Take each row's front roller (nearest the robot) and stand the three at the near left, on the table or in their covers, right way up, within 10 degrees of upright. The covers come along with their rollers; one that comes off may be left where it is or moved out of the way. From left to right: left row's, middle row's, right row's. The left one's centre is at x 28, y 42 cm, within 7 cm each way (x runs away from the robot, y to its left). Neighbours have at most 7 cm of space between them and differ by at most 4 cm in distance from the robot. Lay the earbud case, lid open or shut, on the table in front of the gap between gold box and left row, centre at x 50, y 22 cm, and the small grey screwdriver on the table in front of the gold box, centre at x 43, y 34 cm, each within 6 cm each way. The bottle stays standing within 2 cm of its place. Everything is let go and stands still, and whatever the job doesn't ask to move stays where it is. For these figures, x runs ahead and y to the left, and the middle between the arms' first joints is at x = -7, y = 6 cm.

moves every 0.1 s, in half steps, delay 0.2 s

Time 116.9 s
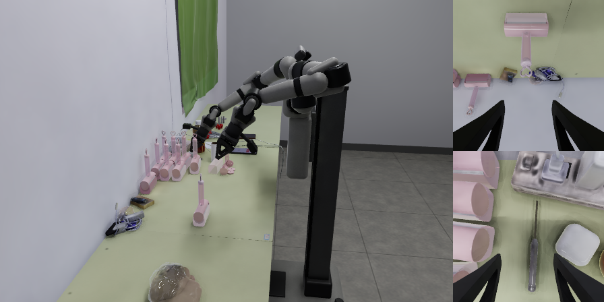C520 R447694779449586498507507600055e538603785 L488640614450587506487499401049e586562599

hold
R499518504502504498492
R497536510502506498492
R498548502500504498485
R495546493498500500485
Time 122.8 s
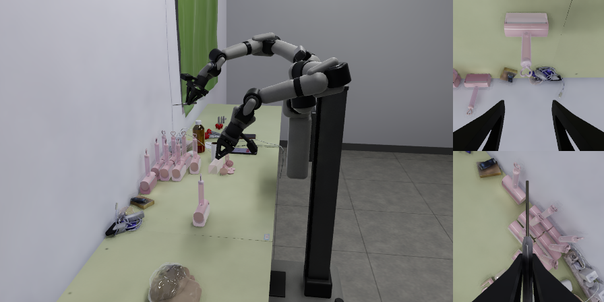C520 R448619725449582474435483574010e545556770 L488640614450587506487499401049e586562599

R446594442512480500491e418560470
R444610423510476501491e410576461
R448626406508474501491e411592451
R455638387506472501491e414606441
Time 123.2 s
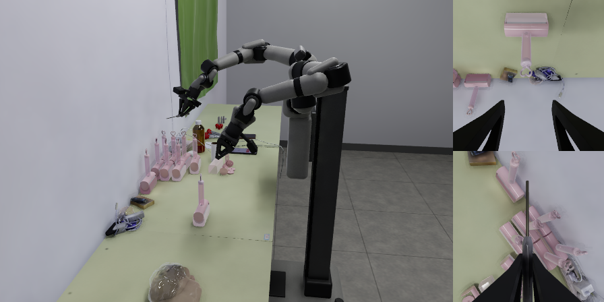C520 R439634720451584478429476566010e533565765 L488640614450587506487499401049e586562599

R470642365504470501491e424614429
R485638349502470502491e437620421
R499630337498472502491e453620413
R515618333494474503491e468612409
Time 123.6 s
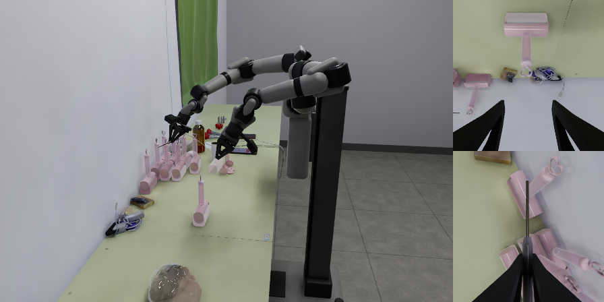C520 R430661701454585476419470550010e518585754 L488640614450587506487499401049e586562599

R529604331492474503491e484602407
R536582338492478501491e494586410
R539562352492482501491e503572415
R539544368490486501491e509556426
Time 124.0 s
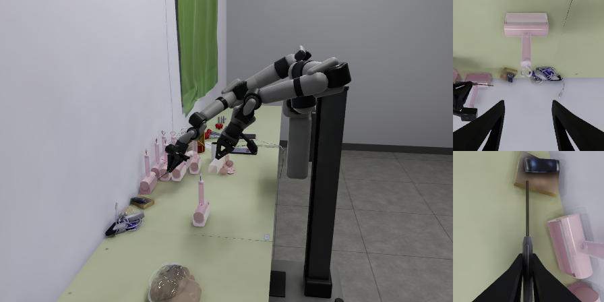C520 R432684672457584468412469536010e512606737 L488640614450587506487499401049e586562599

R536530390490488501491e510540440
R526516420492492501491e508526455
R516504450496494501491e507514473
R505498473e502506488
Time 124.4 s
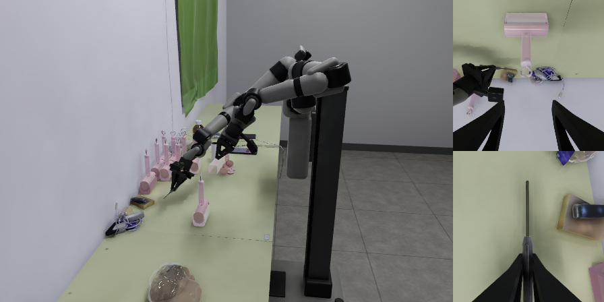C520 R439694650460583461409470530010e513617724 L488640614450587506487499401049e586562599

R499496490
R498496496
R498496496
R498494496
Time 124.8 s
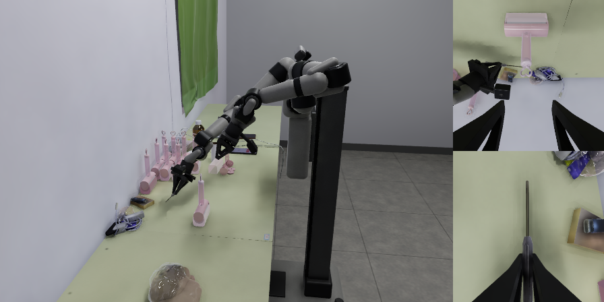C520 R440694646460582460409470528010e514619721 L488640614450587506487499401049e586562599

R498494496
R498496496
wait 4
R500518498
R500538498498500502491
R504552498
R504554498
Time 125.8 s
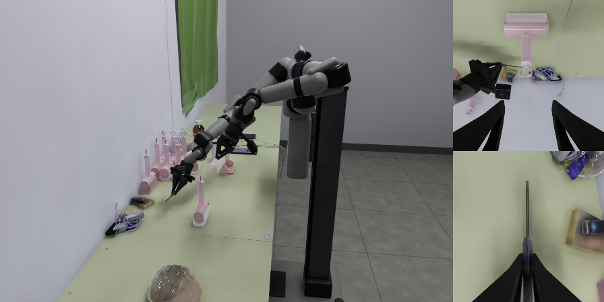C520 R439696645460582459409469528010e514619720 L488640614450587506487499401049e586562599

R501534496
R505516493
R501504494498500500517
R499502496498500500517
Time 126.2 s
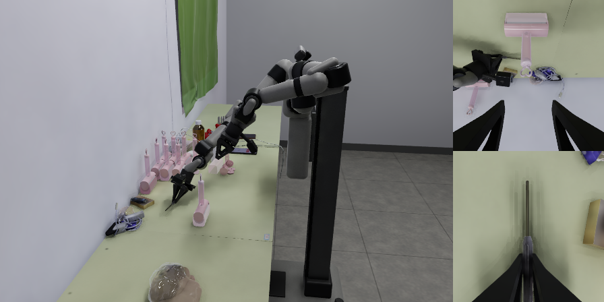C520 R440705646459582460409469529010e516622716 L488640614450587506487499401049e586562599

R500502500500500500515
hold
hold
hold
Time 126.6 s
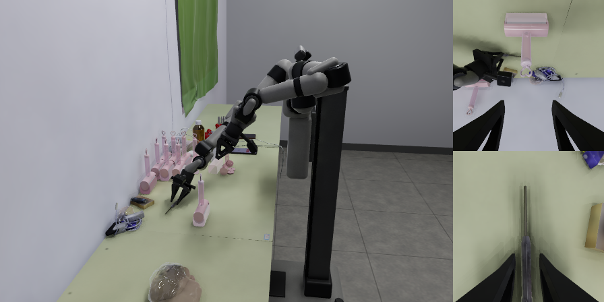C520 R440705645459581459409469529025e516622716 L488640614450587506487499401049e586562599

hold
R507468511
R516432518
R508418560508498501540
R495428599516494502540
R492440626520494499533
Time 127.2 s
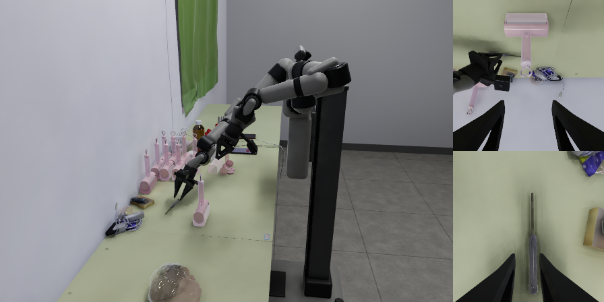C520 R443697645461582457408471528032e514620724 L488640614450587506487499401049e586562599

R496440626518496498513
R499434617516494498505
R500434613516494498500
R499434617518494498500
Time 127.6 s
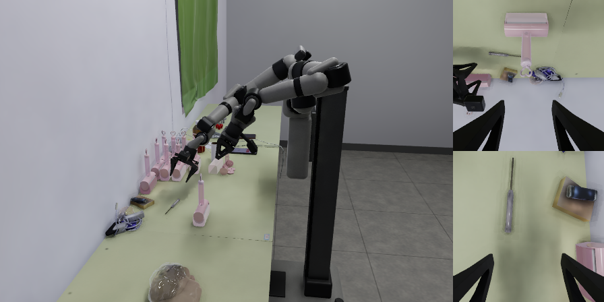C520 R443683666463585464407468520071e513609742 L488640614450587506487499401049e586562599

R501432617518494498500
R502430613516494498500
R502428609514494498500
R504428606514494500500
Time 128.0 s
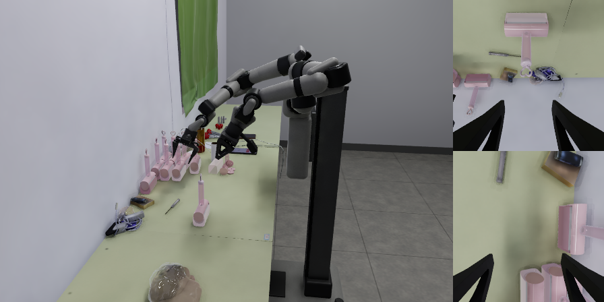C520 R443671687466590472406468511071e517593755 L488640614450587506487499401049e586562599

R504428608514494500500
R504428608514492500500
R500426609514492500500
R502426609514494500500
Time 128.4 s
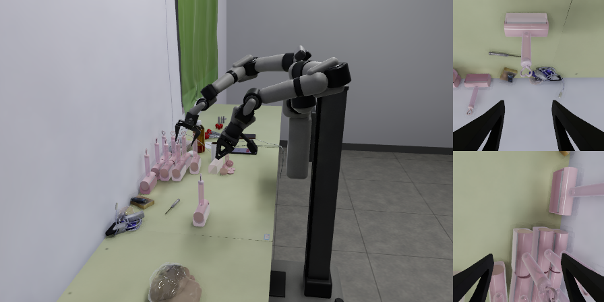C520 R445658707469593479405469503071e525579765 L488640614450587506487499401049e586562599

R504428606514494500500
R506428606516492500500
R504428606516492500500
R504426606514494500500
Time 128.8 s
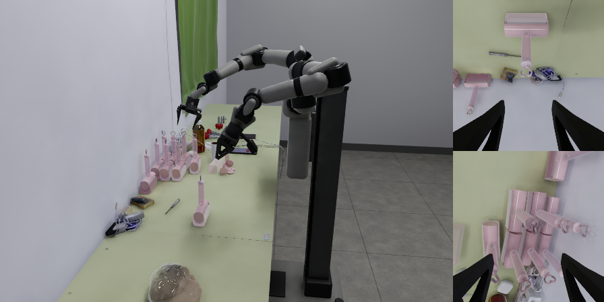C520 R445644728471595486405470494071e535569771 L488640614450587506487499401049e586562599

R502428613514496500500
R504432608514494500500
R503432602514494500500
R504458562508498499500
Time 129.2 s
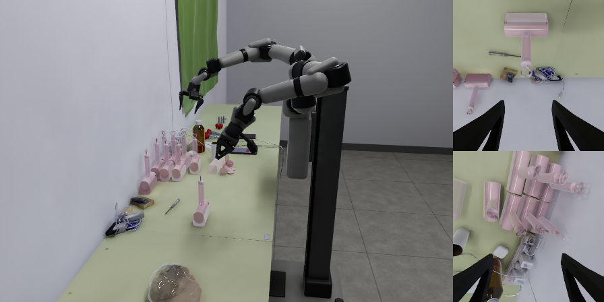C520 R446631748472596494405472485071e544562775 L488640614450587506487499401049e586562599

R499478522
R501496496
R501498494
R501498496
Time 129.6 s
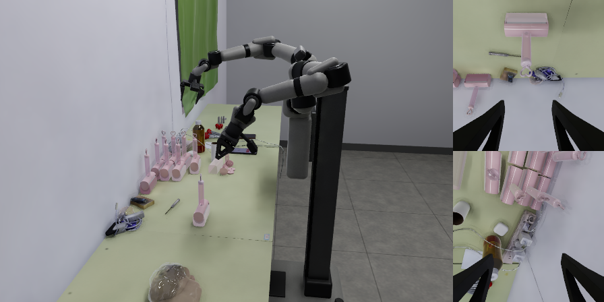C520 R446624760472596499405472484071e548560776 L488640614450587506487499401049e586562599

R501498494
R501498494
R501500496
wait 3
R494522513504500499500e492506499
R482582551516502500500e469526498
R472658594532500498500e443554493
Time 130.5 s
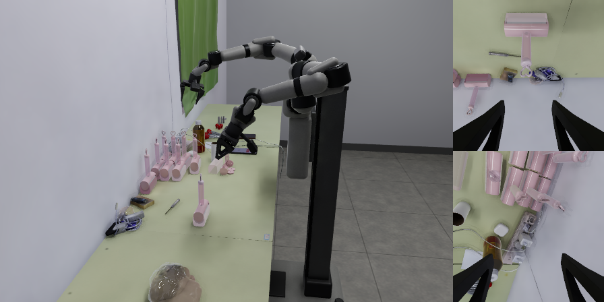C520 R446624759473596499405473483071e547561776 L488640614450587506487499401049e586562599

R487734631543494490500e424586490
R504756627549482488500e419606484
R517738603551468487500e426610477
R524702574545460488500e442604471
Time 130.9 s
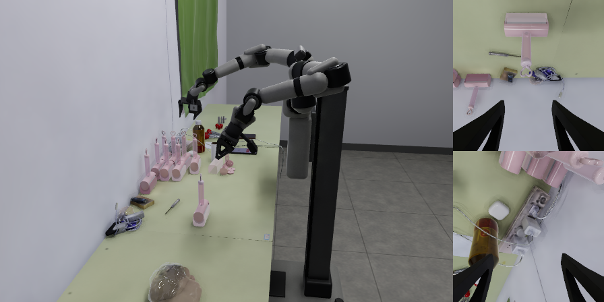C520 R442655779473594521406479473071e538571774 L488640614450587506487499401049e586562599

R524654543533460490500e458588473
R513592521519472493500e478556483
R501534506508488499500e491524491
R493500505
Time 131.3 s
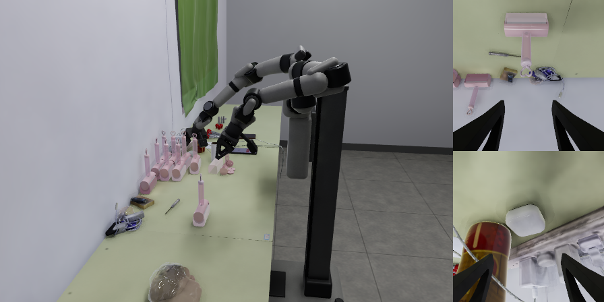C520 R447693793474587541415498448071e527589770 L488640614450587506487499401049e586562599

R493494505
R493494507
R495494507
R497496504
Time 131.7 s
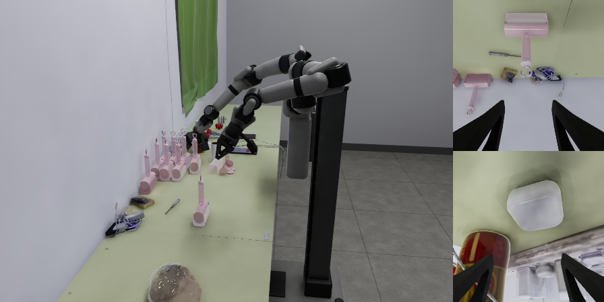C520 R447696793473587541416500445071e526592769 L488640614450587506487499401049e586562599

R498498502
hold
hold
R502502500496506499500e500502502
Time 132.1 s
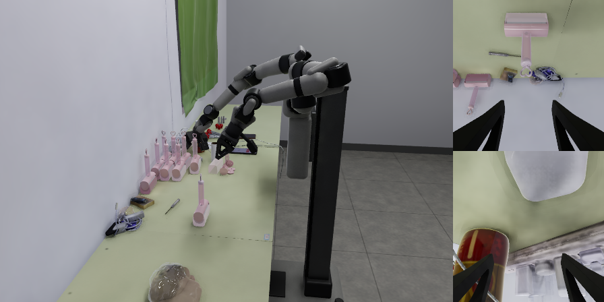C520 R447695793472587541417499445071e526592769 L488640614450587506487499401049e586562599

R511510494484526498500e503508508
R524520483467550496500e506514517
R539530473453568492500e511520525
R548532466442578485500e516526532
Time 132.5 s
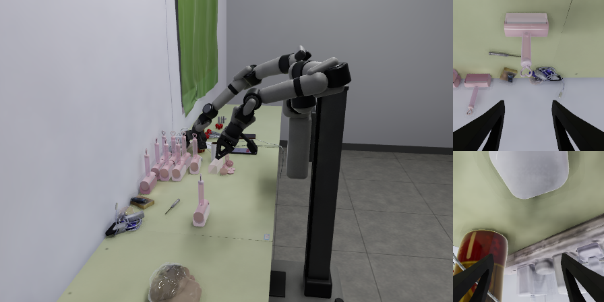C520 R446695792475589538411494455071e526592770 L488640614450587506487499401049e586562599

R542520450433578484500e518526534
R531504446431570485500e518522532
R522492451435558484500e518520530
R513484460448544487500e515518524
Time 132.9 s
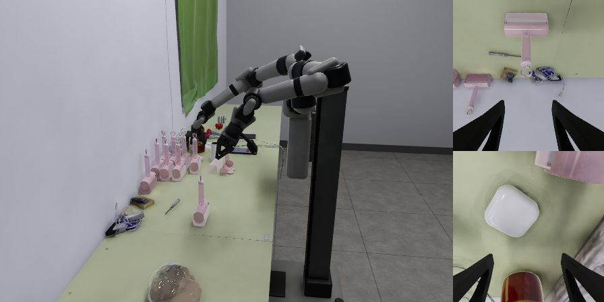C520 R451697783494600504401493509071e529596775 L488640614450587506487499401049e586562599

R511490474466526490500e512512517
R510500487485510494500e507506507
R509504493496502497500
R507504493
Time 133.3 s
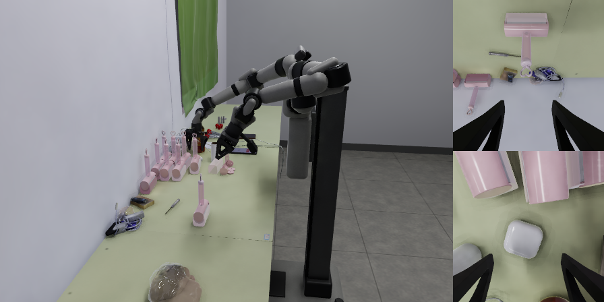C520 R452694777497597475406506535071e531599779 L488640614450587506487499401049e586562599

R503502496
R504500498
R506502497
R504502498
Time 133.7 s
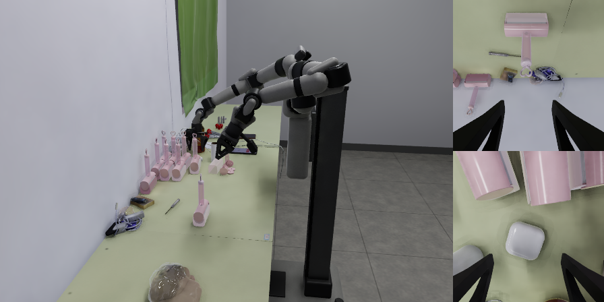C520 R453694777497597475406507535071e531599779 L488640614450587506487499401049e586562599

R504502498
R502502498
hold
hold
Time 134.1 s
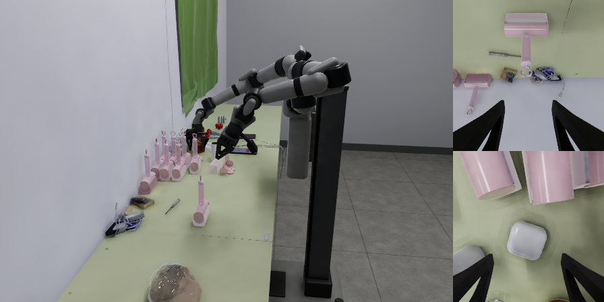C520 R453694777498597474407508535071e531599779 L488640614450587506487499401049e586562599

hold
R500506498494498503500
R499512496490498503500
R501516496488496504500
R504518499490496503500
R502516498491494505500
R500514498489496506500
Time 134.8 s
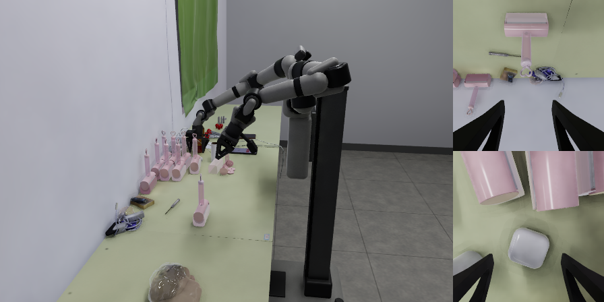C520 R453697775497595468406508533071e532602780 L488640614450587506487499401049e586562599

R500518502492498503500
R502522502
R501524496
R499524492
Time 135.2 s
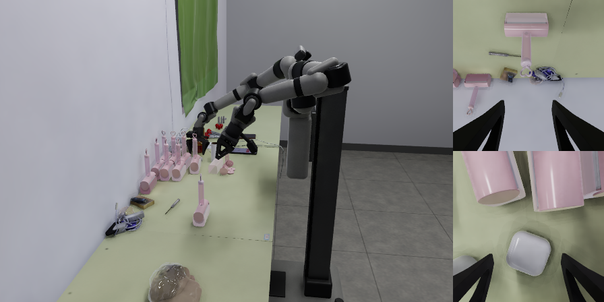C520 R454700775495592462405508531071e532605780 L488640614450587506487499401049e586562599

R498520498
R498516502
R496514502
R496514499
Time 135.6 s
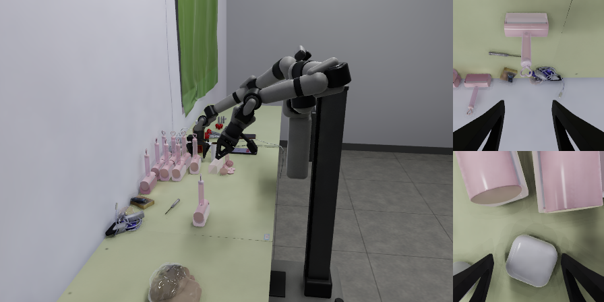C520 R455704774496592461405509531071e531608779 L488640614450587506487499401049e586562599

R496510499500496502492
R496504501500498502492
R496500501500498502485
R498500500500498502485
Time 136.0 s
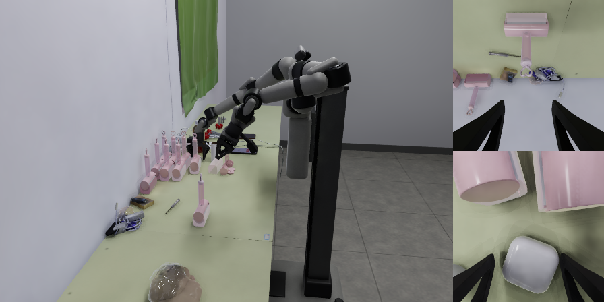C520 R454706774496592461405509530066e530609778 L488640614450587506487499401049e586562599

R498500500500498502485
R498500502500498502485
R498500502500500502492
R498500502500500502492
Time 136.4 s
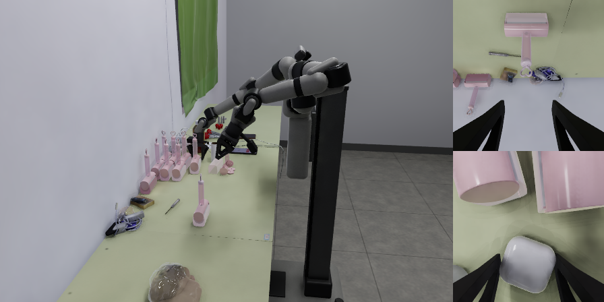C520 R454706774496592461405508530056e530610778 L488640614450587506487499401049e586562599

R500464500500500500492
R500428500
R495390507
R485368512
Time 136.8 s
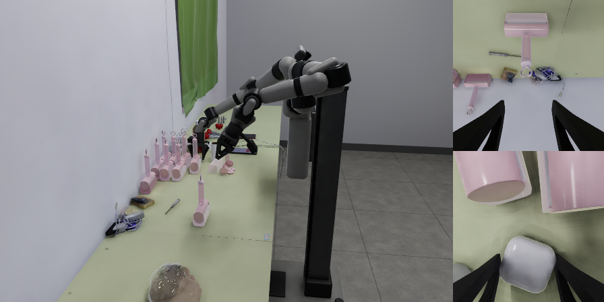C520 R456705773497592460405509529056e531607779 L488640614450587506487499401049e586562599

R491368511
R499378508
R498382502
R493380495
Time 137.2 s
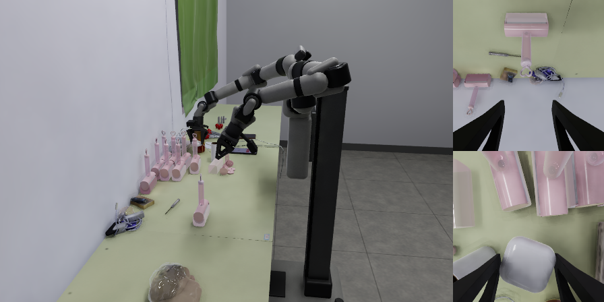C520 R454681774496592461405508529056e536594783 L488640614450587506487499401049e586562599

R477390465501504504490
R464406440499508504490
R457424419497508504490
R452430407497508504490
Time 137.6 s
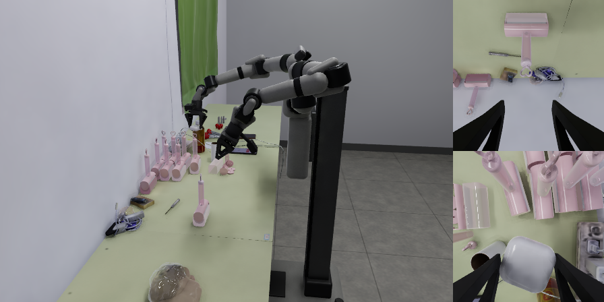C520 R452660771494592461406507532056e540583784 L488640614450587506487499401049e586562599

R448428406499508504490
R446422408497506506490
R448424408497506506490
R451430414499510506490
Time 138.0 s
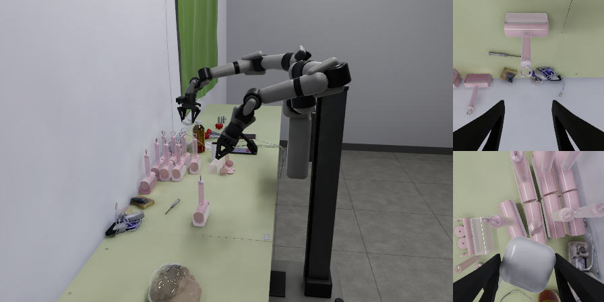C520 R443648755490591461407506537056e535578778 L488640614450587506487499401049e586562599

R449430414499510506490
R450428410497508504490
R452430411497508504490
R457436417499508504490
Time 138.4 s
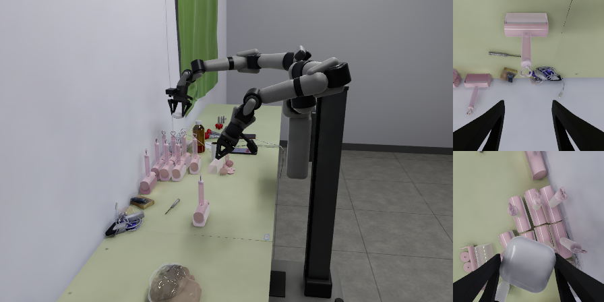C520 R433635739484591461410503543056e528575769 L488640614450587506487499401049e586562599

R475460449
R493482477
hold
R501500510
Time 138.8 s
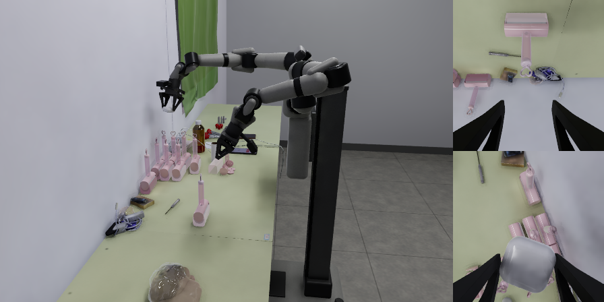C520 R426625724481589460411501546056e522572759 L488640614450587506487499401049e586562599

R501500508
R501498506
R501498504
hold
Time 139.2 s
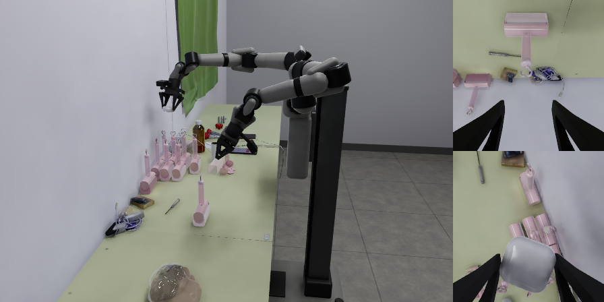C520 R426625725481589460411501546056e522572759 L488640614450587506487499401049e586562599

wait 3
R498510496e496506499
R490538483502498500490e485524494
R481574462504496501490e472550485
R478618436504494499490e461578477
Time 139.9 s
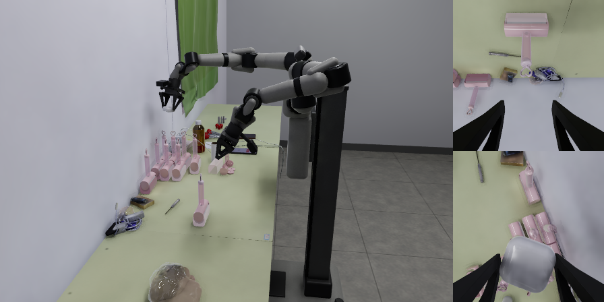C520 R426625725480590461412501547056e521574758 L488640614450587506487499401049e586562599

R481646412502494500490e455602465
R482658395500496502490e460618457
R491662382497498504490e467628448
R500658373495500505490e480632438
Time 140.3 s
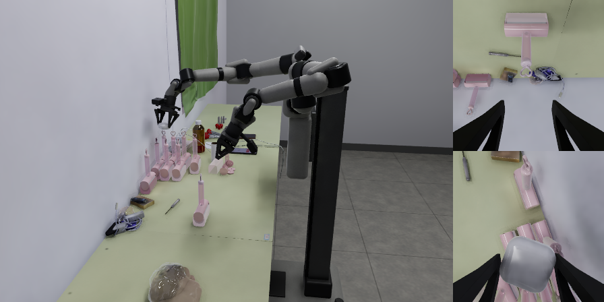C520 R420647715479591464411497545056e515588753 L488640614450587506487499401049e586562599

R510648374493504505490e493632430
R516632377491510505490e505624427
R523618384488514504490e517612425
R525598398488516504490e523594426
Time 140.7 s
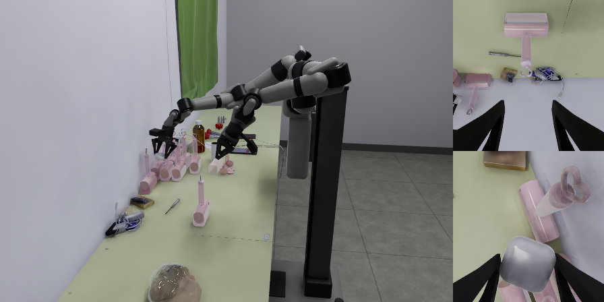C520 R419676695474589463412494548056e512613742 L488640614450587506487499401049e586562599

R527580416490516501490e526576434
R526562436492516499490e525558444
R520542453494514499490e520540455
R512522468496508499490e512522470
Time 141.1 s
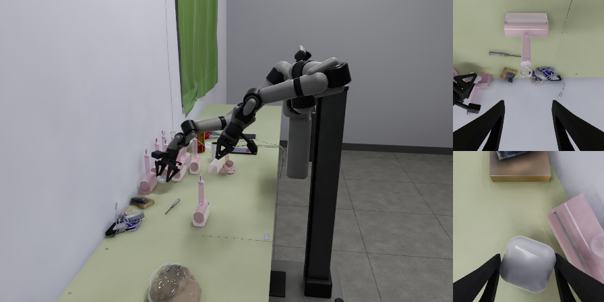C520 R423695678468587462418495558056e515631730 L488640614450587506487499401049e586562599

R504506483e504508485
R499496490
R497492492
R497494494
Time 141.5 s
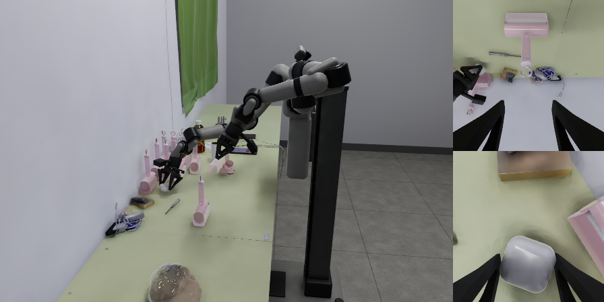C520 R426701674467586462421498562056e518636725 L488640614450587506487499401049e586562599

R497494494
R497494494
R497494494
R498496498
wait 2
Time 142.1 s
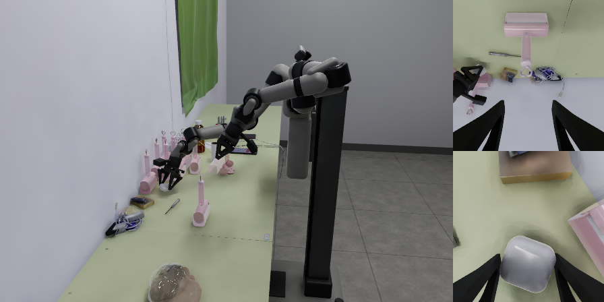C520 R426701673467586461421498562055e518635724 L488640614450587506487499401049e586562599

R500514500
R500526500500502502490
R500526498
R501518496
R499508496500498500514
R499500496500498500512
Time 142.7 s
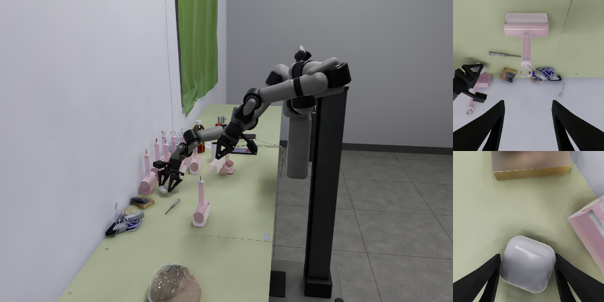C520 R426704674466586462422497563055e518635723 L488640614450587506487499401049e586562599

R500498498500498502509
hold
hold
hold
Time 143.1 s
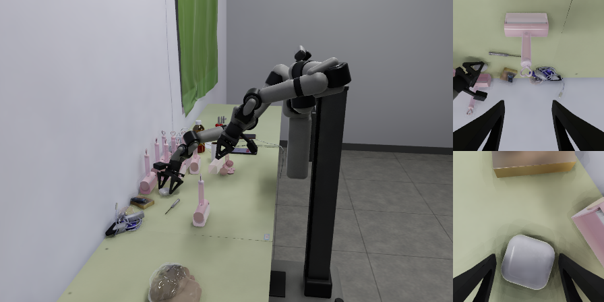C520 R426705674466586462422497563066e518635723 L488640614450587506487499401049e586562599

R501472506
R501440510
R499428526506490501492
R496430545513480504492
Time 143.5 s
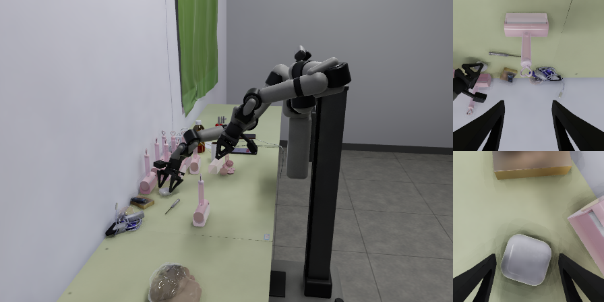C520 R426701674466586463422496563066e518636725 L488640614450587506487499401049e586562599

R493428569517476506488
R494426581519474506493
R493422586521474505500
R493418584519474508500
